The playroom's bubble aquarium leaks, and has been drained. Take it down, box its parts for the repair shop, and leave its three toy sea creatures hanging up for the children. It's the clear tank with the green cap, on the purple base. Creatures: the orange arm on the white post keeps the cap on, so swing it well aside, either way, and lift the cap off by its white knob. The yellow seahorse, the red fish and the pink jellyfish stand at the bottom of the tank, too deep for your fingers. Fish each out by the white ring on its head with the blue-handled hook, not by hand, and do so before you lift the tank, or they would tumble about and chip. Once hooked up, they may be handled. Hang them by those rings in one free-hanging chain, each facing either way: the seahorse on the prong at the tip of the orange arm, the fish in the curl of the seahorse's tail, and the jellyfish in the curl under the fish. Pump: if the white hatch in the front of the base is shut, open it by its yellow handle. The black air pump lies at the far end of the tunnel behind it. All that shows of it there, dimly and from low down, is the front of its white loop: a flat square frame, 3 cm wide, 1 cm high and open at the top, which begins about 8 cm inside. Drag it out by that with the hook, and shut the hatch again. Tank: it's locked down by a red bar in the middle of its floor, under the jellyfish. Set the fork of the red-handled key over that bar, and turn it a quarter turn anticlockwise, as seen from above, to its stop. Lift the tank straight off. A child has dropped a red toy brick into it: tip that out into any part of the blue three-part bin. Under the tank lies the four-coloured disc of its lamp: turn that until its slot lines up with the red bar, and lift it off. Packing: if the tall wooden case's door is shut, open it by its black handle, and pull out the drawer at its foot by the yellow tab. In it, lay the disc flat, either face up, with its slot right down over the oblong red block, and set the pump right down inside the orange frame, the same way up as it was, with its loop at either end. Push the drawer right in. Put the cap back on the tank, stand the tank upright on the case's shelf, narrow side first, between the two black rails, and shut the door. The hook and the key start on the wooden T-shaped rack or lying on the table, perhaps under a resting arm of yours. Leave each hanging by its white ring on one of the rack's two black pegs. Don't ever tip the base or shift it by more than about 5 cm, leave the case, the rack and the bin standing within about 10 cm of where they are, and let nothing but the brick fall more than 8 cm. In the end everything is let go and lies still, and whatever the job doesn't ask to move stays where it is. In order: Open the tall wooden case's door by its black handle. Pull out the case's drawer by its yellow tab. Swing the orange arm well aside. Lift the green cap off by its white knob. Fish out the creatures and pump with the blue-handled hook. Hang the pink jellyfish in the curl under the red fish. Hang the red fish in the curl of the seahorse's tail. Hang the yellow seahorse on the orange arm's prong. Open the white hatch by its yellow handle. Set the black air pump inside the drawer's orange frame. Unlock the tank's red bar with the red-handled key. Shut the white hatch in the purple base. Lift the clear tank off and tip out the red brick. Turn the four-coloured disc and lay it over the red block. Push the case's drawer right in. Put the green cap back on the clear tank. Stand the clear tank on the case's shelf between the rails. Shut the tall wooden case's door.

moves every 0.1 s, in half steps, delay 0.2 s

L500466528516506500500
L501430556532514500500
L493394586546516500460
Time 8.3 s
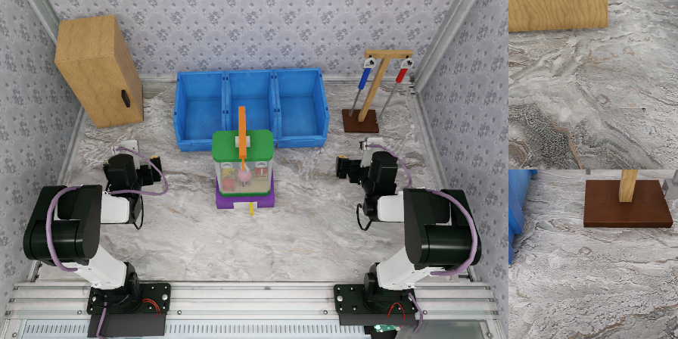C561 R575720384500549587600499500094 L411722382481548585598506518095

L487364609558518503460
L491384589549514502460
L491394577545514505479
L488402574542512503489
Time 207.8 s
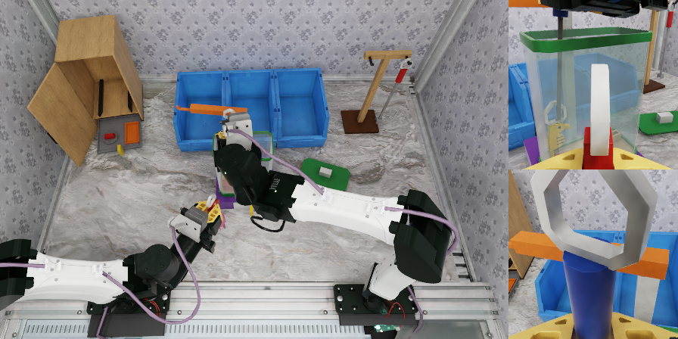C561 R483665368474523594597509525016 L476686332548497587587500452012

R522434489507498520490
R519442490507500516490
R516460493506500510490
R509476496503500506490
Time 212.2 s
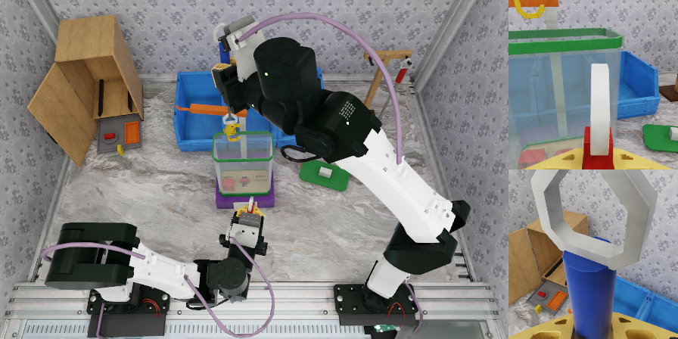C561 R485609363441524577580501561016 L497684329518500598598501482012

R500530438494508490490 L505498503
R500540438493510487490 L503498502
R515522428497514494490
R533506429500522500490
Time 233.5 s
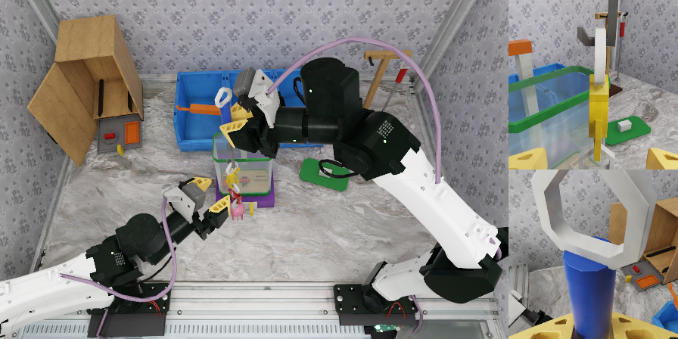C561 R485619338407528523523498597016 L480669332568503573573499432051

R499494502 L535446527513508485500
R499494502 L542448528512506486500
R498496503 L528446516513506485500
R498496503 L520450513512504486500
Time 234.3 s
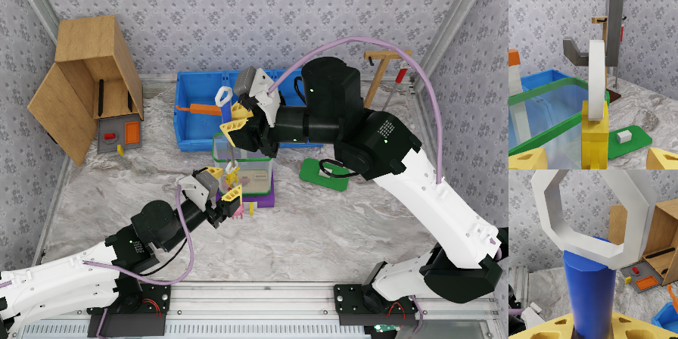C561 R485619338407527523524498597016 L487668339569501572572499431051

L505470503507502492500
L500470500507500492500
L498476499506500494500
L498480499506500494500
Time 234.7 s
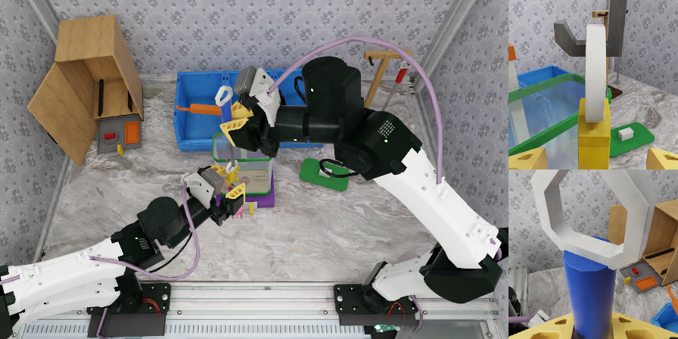C561 R485618338406527523524498597016 L488670340569503572572500431051

L497480501506500494500
L497480501505500496500
L498480499506500494500
L498480499506500494500
L498480499505500496500
L497480501506498494500
L497480501506500494500
L497480501506498494500
L497480501506498494500
L497480501506500494500
L496480503505498496500
L497480501506498494500
L498480499506500494500
L497480501505500496500
L495472502508498493500
L495464502509498491500
L495470502508498493500
L497478501506498494500
L498480499506500494500
L497480501506500494500
L497480501506500494500
L497480501506500494500
L498480499506500494500
L498480499506500494500
L498480499506500494500
L497480501506500494500
L497480501506500494500
L498480499505500496500
L498482499505500496500
L498482499505500496500
L497482501505500496500
L497482501505500496500
L497472498508498493500
L497462498510498490500
L496468500509498491500
L495478502506498494500
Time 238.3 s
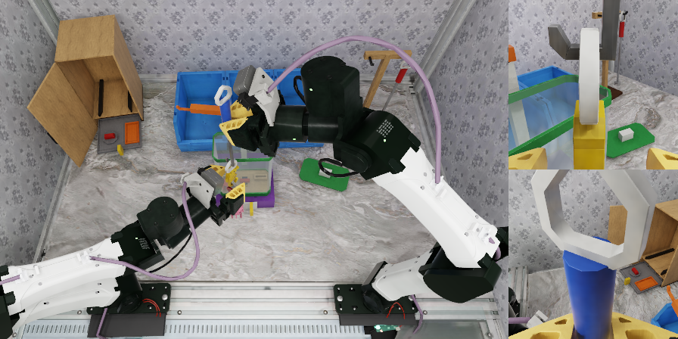C561 R485619339406527523524498597016 L488669340569503572572500431051

L496488503502498497500
L497490501
L497490501
L497490501
L496490503
L496488503
L496490503
L497490501
L497490501
L497490501
L497490501
L497490501
L497490501
L497490501
L497490501
L494480503505498496500
L493472505506496494500
L494478503505498496500
L498488499
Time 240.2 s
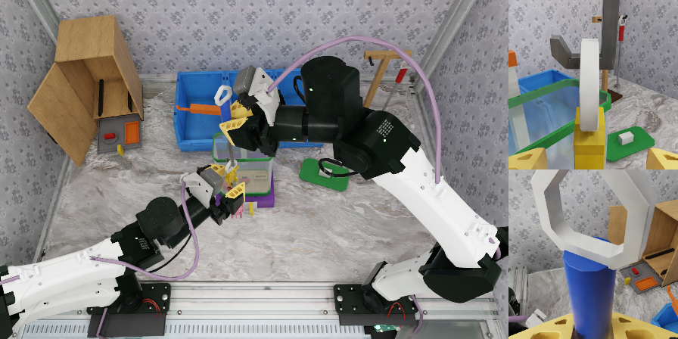C561 R485619339406527523524498597016 L488668340569501572572500431051

L500494500501500498500
L500494500
L499494502
L500494500
L500494500
L500494500
L499494502
L499494502
L499494502
L499494502
L499494502
L500494500
L500494500
L500494500
L500494500501500498495
L500494500501500498495
L500494500501500498490
L500494500501500498490
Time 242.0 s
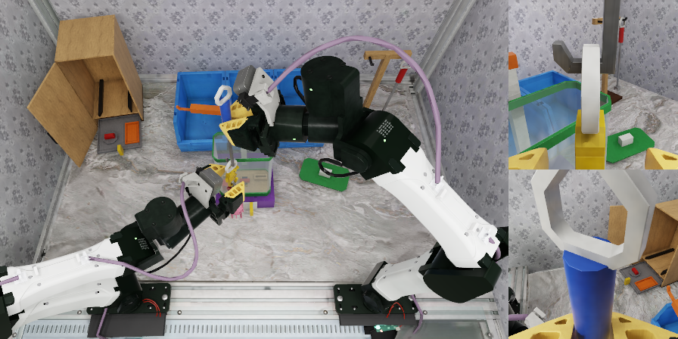C561 R485618339406527523524498597016 L488668340569501572572500431048

L500494500501500498490
L500494500501500498490
L500494500501500498490
L500494500501500498490
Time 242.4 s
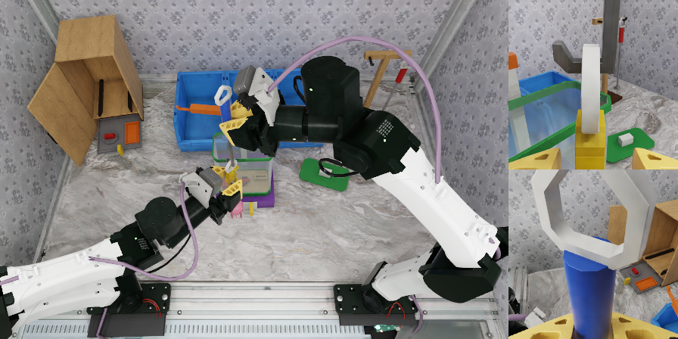C561 R485618339406527523524498597016 L488668340569501572572500431034

L500494500501500498490
L500494500501500498490
L500494500501500498490
L500496500501500498491
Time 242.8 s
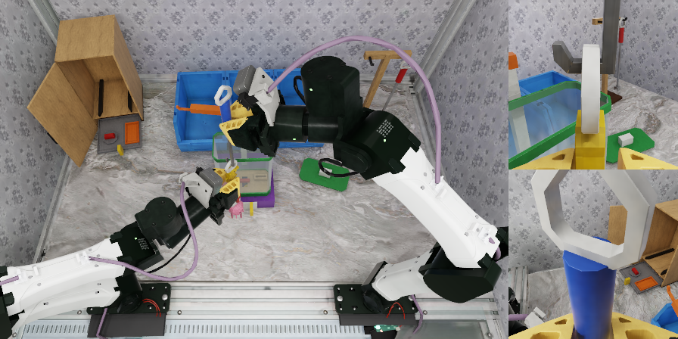C561 R485618339406527523524498597016 L488668340569501572572500431019

L500496500500500500493
L503496499500502500494
L501496498500502500495
L503496499500502500495
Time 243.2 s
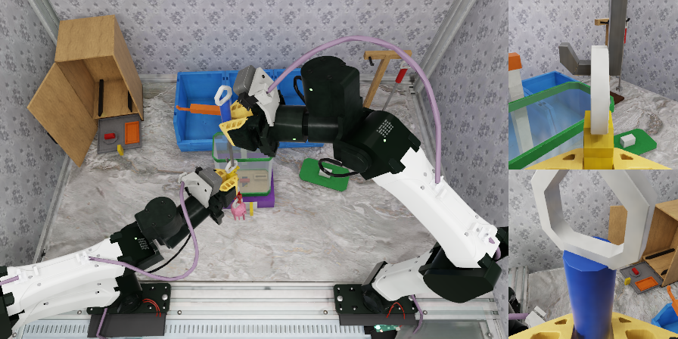C561 R485618338406527523523498597016 L488668340568501573573499432011

L504496497500502500505
L504496497
L503496499
L503496499
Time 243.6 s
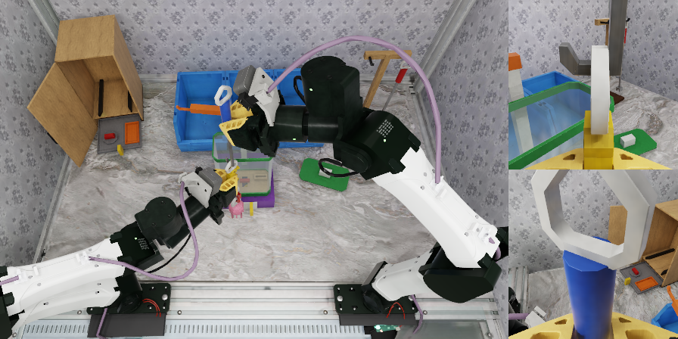C561 R485618338406527523523498597016 L488668340568501573573499432011

L503496499
L504496497
L503496499
L503496499
L503498499
L504498497
L504498497
hold
L503474499505502496500
L504448500508502491500
L504458500507502492500
L504480497
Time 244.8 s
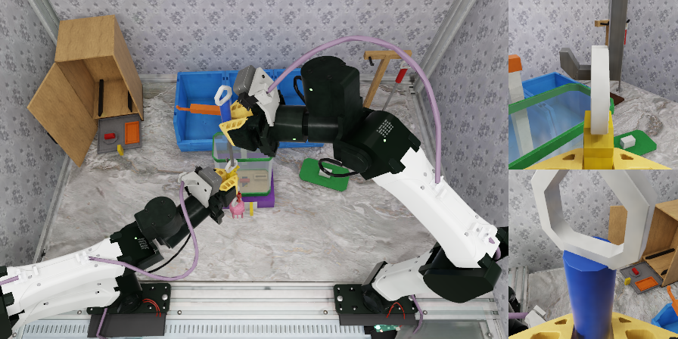C561 R485618338406527523523498597016 L488666341568499573573499432012

L502504497501502503500
L502510497
L502510497
L501510498
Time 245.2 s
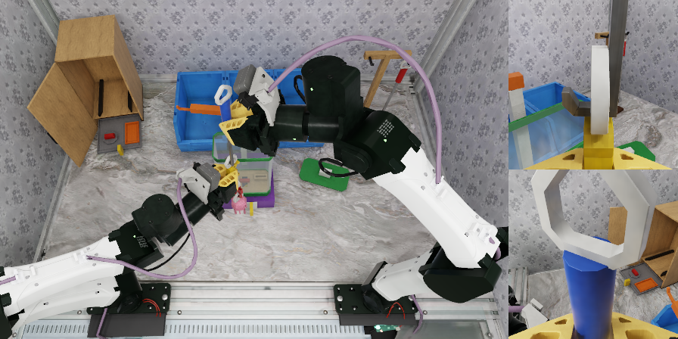C561 R485618338406526523523498597016 L488663341568497573573498432012

L501510498
L501510498
L502510497
L501510498
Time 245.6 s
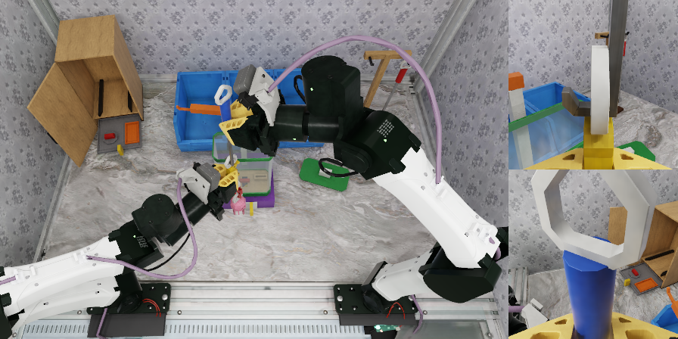C561 R485618338406526523523498597016 L488663341568497573573498432012

L501510498
L501510498
L502510497
L501510498
L501510498
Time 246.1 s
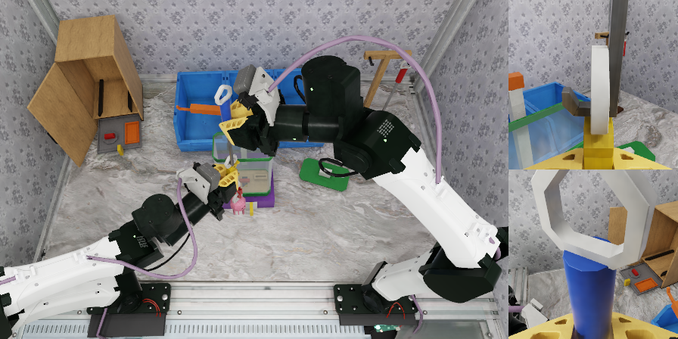C561 R485618338406526523523498597016 L488663341568497573573498432012

L501510498
L501510498
L501510498
L488510509499490502500
L479510518499482502500
L470510525499476502500
L475510520499480502500
L476510519499480502500
L477510517499482502500
L475510516499482502500
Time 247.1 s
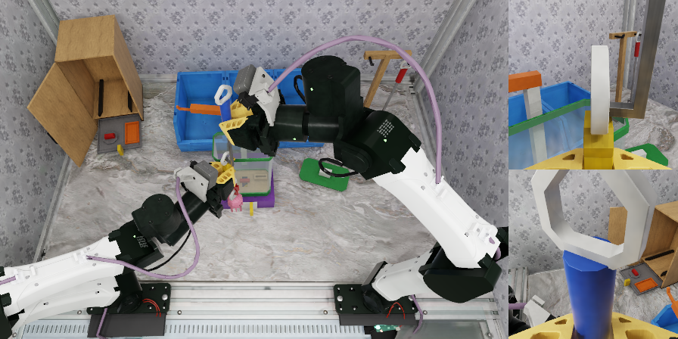C561 R485618338406526523523498597016 L485663343562497578578498438012

L475512516499482502500
L476512514499482502500
L485510510499488502500
L494512503498496503500
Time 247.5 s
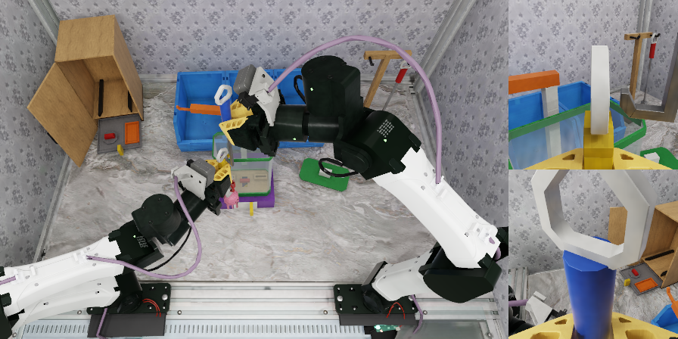C561 R485618338406526523523498597016 L483663345557497582582498443012

L497512501
L497512501
L498512499
L497512501
L497512501
L497512501
L497512501
L497514501
L497512501
L497512501
L497512501
L497512501
L497512501
R515520506498508495490 L475532500494490510500
R531542515498514487490 L452552500490480517500
R539546517499518486490 L442562502487476523500
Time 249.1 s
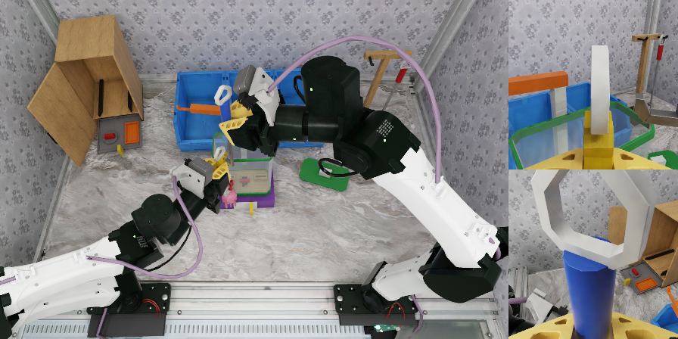C561 R484619339406527523524498597016 L482662345555496584584498445012

R552544513500520484490 L435556498488476521500
R561544507502518485490 L432548494489478519500
R555540504501516487490 L438542493491480516500
R557546505502516485490 L441528494495482509500
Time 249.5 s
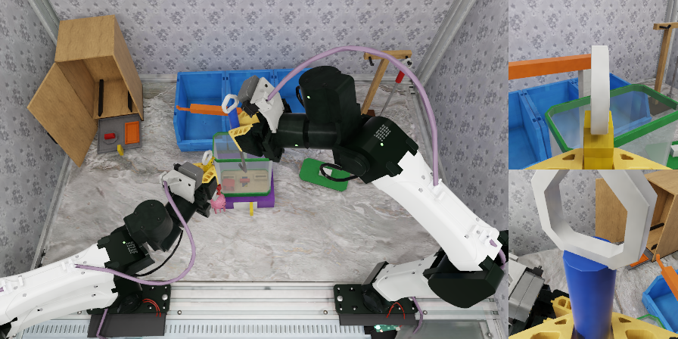C561 R489629342411536529531499595016 L473666344547501588588500453012

R557550505502516485490 L444522501497484505500
R559556506501518482490 L444516501498486503500
R563558506501518482490 L454512516500488500500
R562556507504518481490 L468508528503492499500
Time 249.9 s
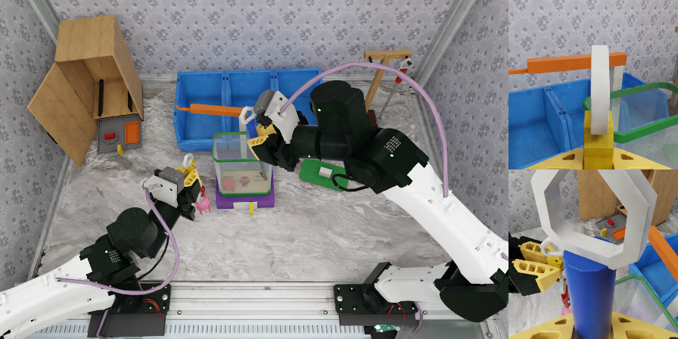C561 R497638343418544536539498592016 L464665343540499592592499460012

R562556507504518481490 L479508537504494497500
R561556509505516480490 L493512542504498497500
R563558510506516478490 L500510546504500497500
R560556511506516478490 L501512547503500499500
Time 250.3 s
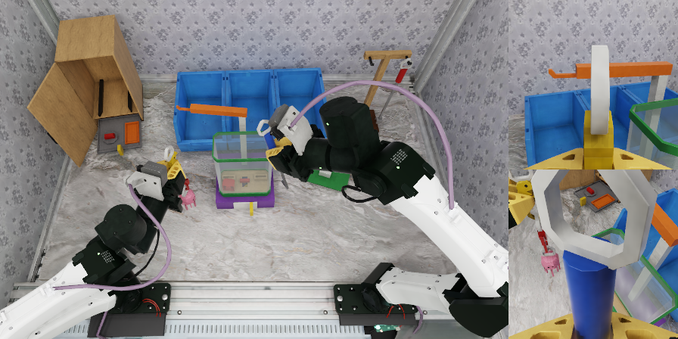C561 R508650344427553544548494587016 L454665349528496596596497472012

R560558511507514476490 L500508548504500497500
R560558511509514475490 L499504547505500496500
R559554513509512475490 L498502545507498495500
R559554517511512476490 L498500549507498495500
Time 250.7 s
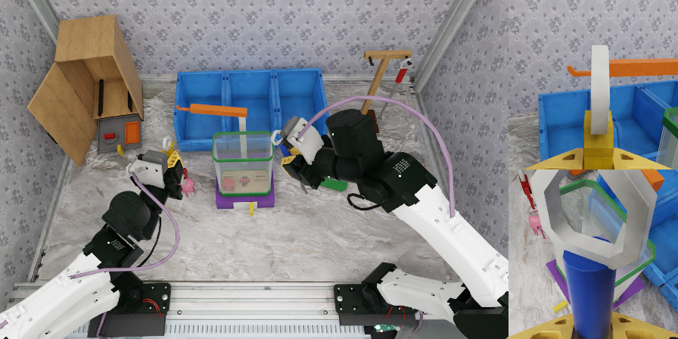C561 R517661346438561550554487583016 L451668357522498597597499478012

R559552522515512477490 L496496553507496495500
R550544521516510479490 L494492547507496495500
R547538526518510480490 L496484548510496494500
R542528531521510482490 L498470549514496492500
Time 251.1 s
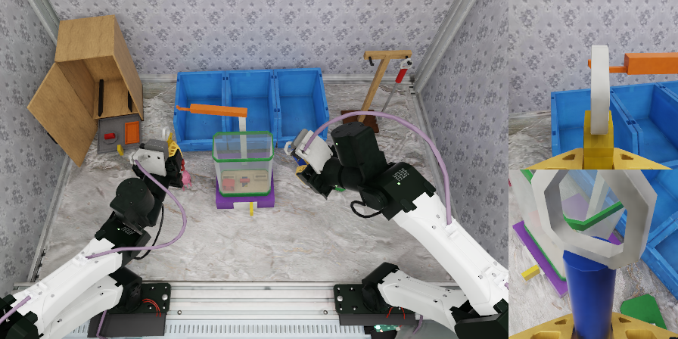C561 R527674348451569554557479579016 L449674366516501599599500484012

R534520529521508487490 L500462546514498492500
R530514524519506487490 L503462536513500493500
R524506523517504491490 L505460528513502493500
R521506519516504493490 L507470525510502494500
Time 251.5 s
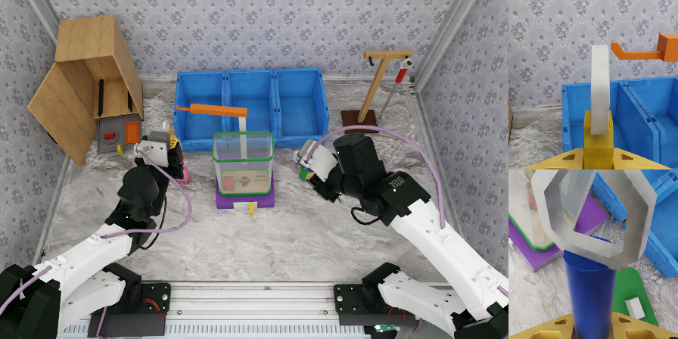C561 R532682350460571558558471576016 L447676372512502599599501488012

R516504516513504493490 L506476522507502495500
R514500512512504495490 L507482513505502496500
R511494513511504497490 L507482508505502496500
R510496510510502499490 L506486506504502497500
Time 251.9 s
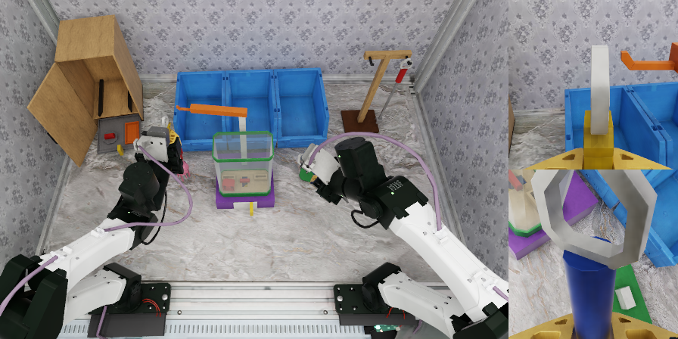C561 R536686351465572560558467574016 L446676375511501599599500489012

R510496510510502499490 L506490506503500499500
R502490505506500501490 L506490506
R492484502504498505490 L506490506
R489480503504498505490 L504490505
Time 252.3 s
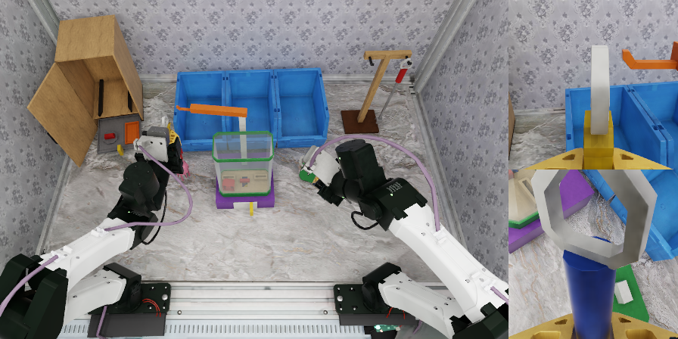C561 R538688351467573560558465574016 L446676375511501599599500489012

R489480503504496505490 L504490505
R489480503504498505490 L504490505
R491480504505498503490 L504490505
R491480504505498503490 L503490506
R493480505505498503490 L503490506
R493480505504498505490 L503490506
R491480504504498505490 L504488505
R491480504504498505490 L503488504
R491480504505498503490 L504488505
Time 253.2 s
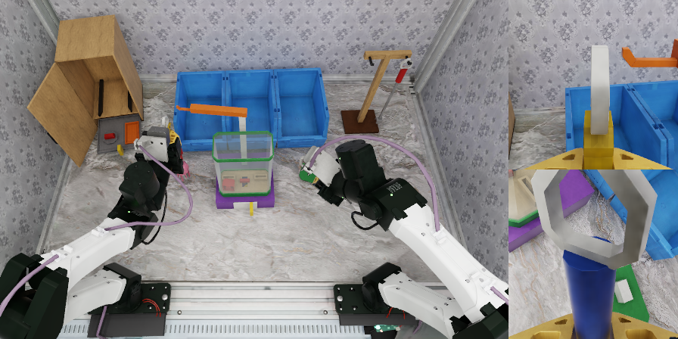C561 R538688351467573560558465574016 L446676375511502599599501489012

R491480504505498503490 L503488504
R491480504505498503490 L503486504
R493480505504498505490 L502488505
R491480504504498505490 L503488504
R491480504504498505490 L501474523508492493500
R491480504505498503490 L499462543514482492500
R491480504505498503490 L503464557514480492500
R491480504505498503490 L506468551513484493500
R493480505504498505490 L508472534511488492500
R493480505504498505490 L510478526510492494500
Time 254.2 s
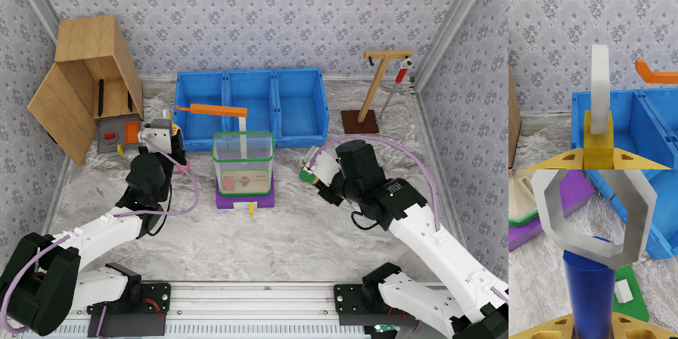C561 R538688351467573560558465574016 L446676381504501600600500496012

R491480504504498505490 L514482524507494495500
R491480504505498503490 L514486524505496496500
R491480504505498503490 L514486519505498496500
R491480504505498503490 L512490511504500497500
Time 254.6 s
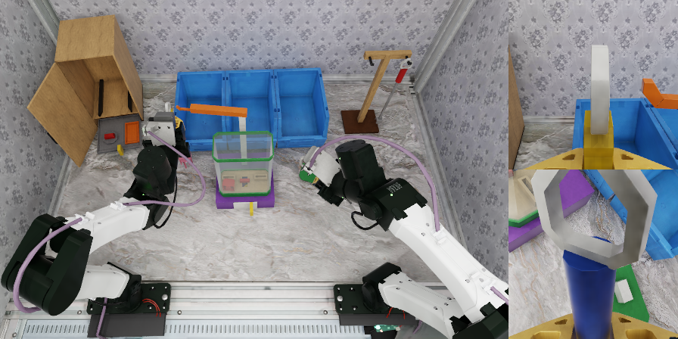C561 R538688351467573560558465574016 L447676385500500600600500500012

R493480505504498505490 L510498506501502498500
R493480505504498505490 L508504502498502499500
R491480504504498505490 L508504502
R491480504505498503490 L508504502
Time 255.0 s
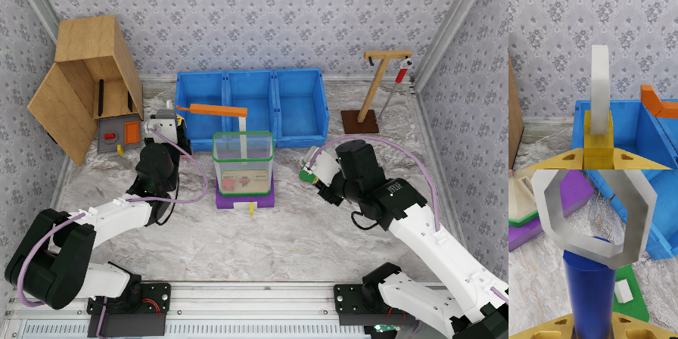C561 R538688351467573560558465574016 L447676387499500600600500501012

R491480504505498503490 L508504502
R491480504505498503490 L508504502
R493480505504498505490 L508504502
R493480505504498505490 L508504502
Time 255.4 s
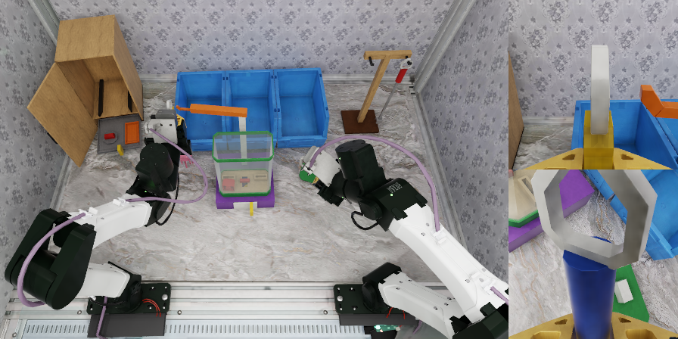C561 R538688351467573560558465574016 L447676387499500600600500501012

R491480504504498505490 L508504502
R491480504505498503490 L508502502
R491480504505498503490 L506502501
R491480504505498503490 L505500503
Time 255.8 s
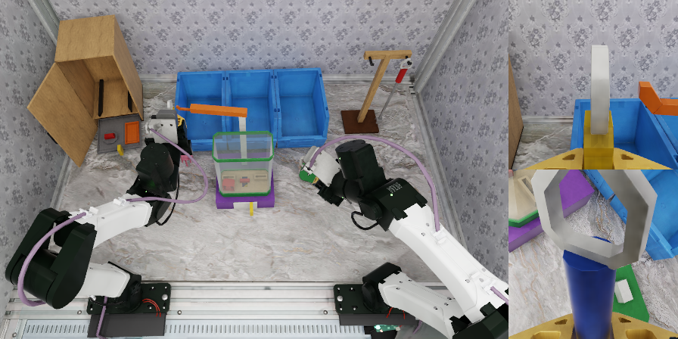C561 R538688351467573560558465574016 L448676387500500600600500500012

R493480505504498505490 L505500503
R493480505504498505490 L505500503
R491480504504498505490 L503500502
R491480504505498503490 L503500502
R491480504505498503490 L505500503
R491482504505498503490 L503500502
R493480505504498505490 L503500502
R493480505504498505490 L503500502
R491480504504498505490 L520500502500512500500
R491480504505498503490 L534500501500520500500
R491480504505498503490 L534498501500520500500
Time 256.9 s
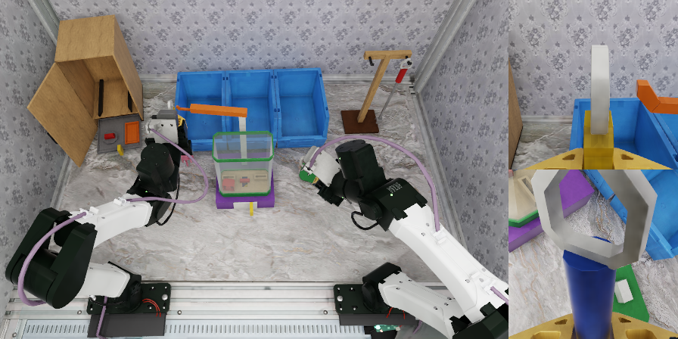C561 R538688351467573560558465574016 L448676387500500600600500500012

R491480504505498503490 L538498498500524500500
R493480505504498505490 L540498497500524500500
R493480505504498505490 L536498497500522500500
R491480504504498505490 L534498496500522500500
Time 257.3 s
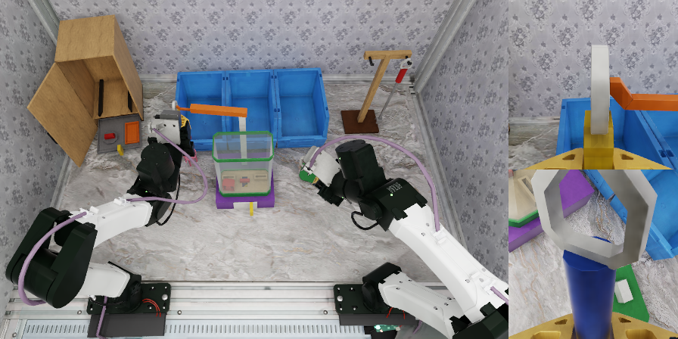C561 R538688351467573560558465574016 L451676387507500600600500493012

R491480504505498503490 L533498498500520500500
R491480504505498503490 L532498495500520500500
R493480505505498503490 L530498496500518500500
R493480505505498503490 L522498498500512500500
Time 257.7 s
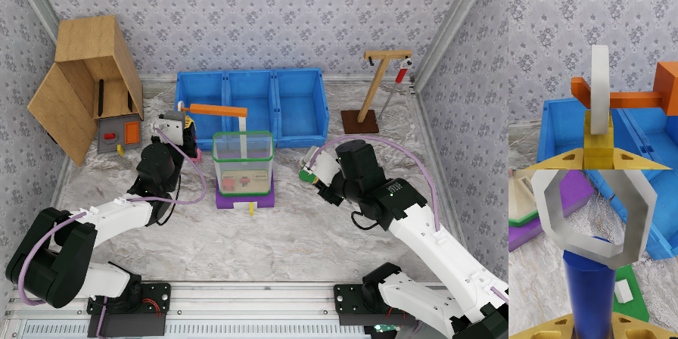C561 R538688351467573560558465574016 L455676386515500599599500485012

R491480504504498505490 L512498500500506500500
R491480504504498505490 L507498499
R491480504504498505490 L507498499
R491480504505498503490 L507498499
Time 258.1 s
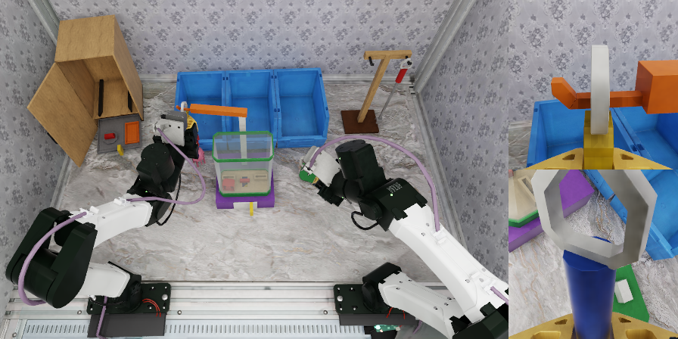C561 R538688351467573560558465574016 L456676386519500598598500481012

R491480504505498503490 L507498499
R491480504505498503490 L507498499
R493480505504498505490 L506498501
R493480505504498505490 L506498501
R491480504504498505490 L506498501
R491480504505498503490 L504498500
R491480504505498503490
R491480504505498503490
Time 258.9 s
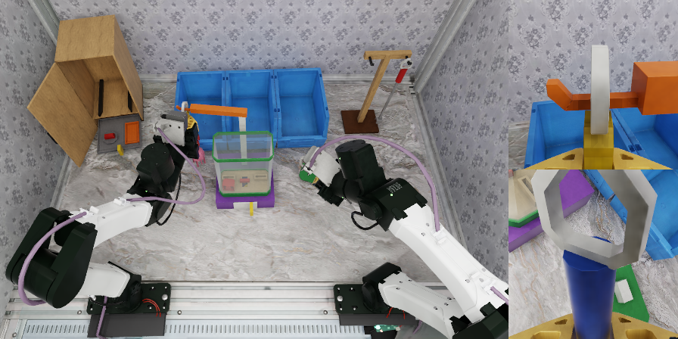C561 R538688351467573560558465574016 L457676386520500598598500480012

R493480505504498505490
R493480505504498505490
R491480504504498505490 L502506501
R491480504505498503490 L501512498498502503500
R491480504505498503490 L499516497
R491480504505498503490 L497518496496504503500
R493480505504498505490 L494524494495504504500
R493480505504498505490 L493524496495502504500
R491480504504498505490 L491524495495500504500
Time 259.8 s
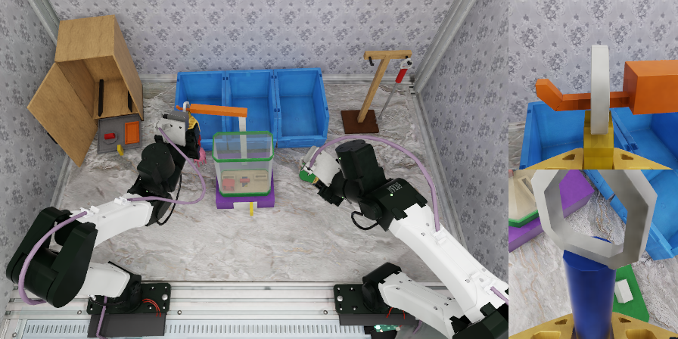C561 R538688351467573560558465574016 L458676386522500598598500478012

R491480504505498503490 L491524495495500504500
R491480504505498503490 L489524496495498504531
R491480504505498503490 L489524496495498504531
R493480505504498505490 L489524496495498504517
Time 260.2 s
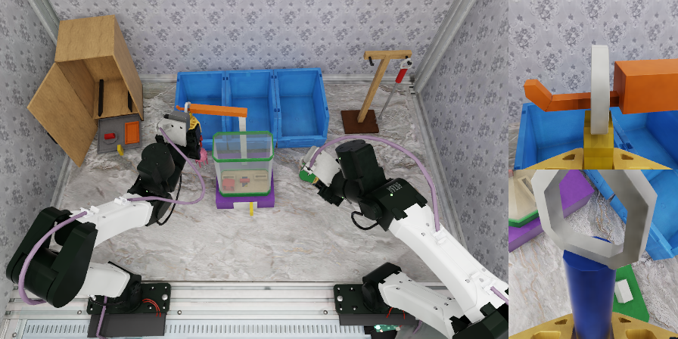C561 R538688351467573560558465574016 L459676386524500597597500476018

R493480505504498505490 L489524496495498504500
R491480504504498505490 L489524496495498504500
R491480504505498503490 L489524496495498504500
R491480504505498503490 L489524496495498504500
